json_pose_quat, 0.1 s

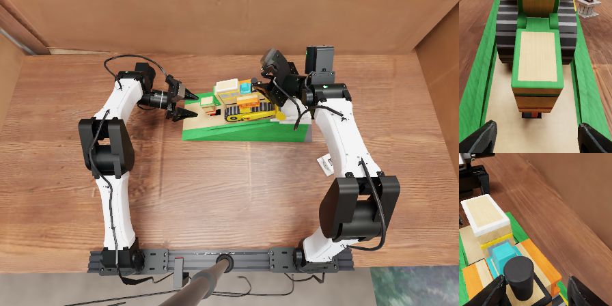R 479 -125 228, 52 67 -53, 83 -54 13, 39. L 480 78 89, -5 -94 -33, -100 4 3, 56. Camera 53 -33 850, 33 0 -95, -1 -100 0
{"right": {"position": [0.479, -0.125, 0.228], "rotation": [0.181, -0.754, -0.443, -0.450], "gripper": 0.039}, "left": {"position": [0.480, 0.078, 0.089], "rotation": [0.425, 0.571, -0.582, 0.393], "gripper": 0.056}}

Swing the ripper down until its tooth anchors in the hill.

{"right": {"position": [0.461, -0.137, 0.259], "rotation": [0.173, -0.734, -0.458, -0.471], "gripper": 0.040}, "left": {"position": [0.482, 0.081, 0.097], "rotation": [0.429, 0.566, -0.576, 0.404]}}
